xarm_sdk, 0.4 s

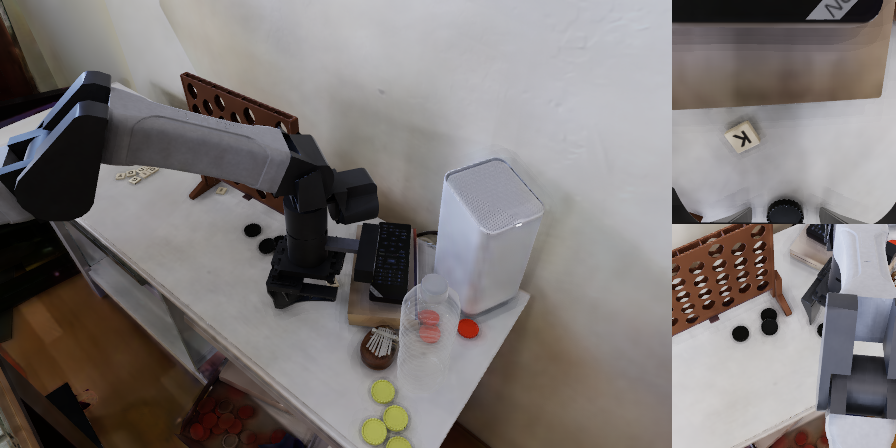R 440 -201 12, -2 1 -100, -82 -57 1, 58. Camera 192 -574 573, 51 51 -69, 70 -71 -1
arm.set_servo_cartesian([439.6, -201.1, 12.1, 179.4, 1.0, -55.2])
arm.set_gripper_position(670)

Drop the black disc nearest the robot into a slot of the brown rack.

arm.set_servo_cartesian([436.1, -199.2, 6.1, 179.1, 1.8, -54.8])
arm.set_gripper_position(566)
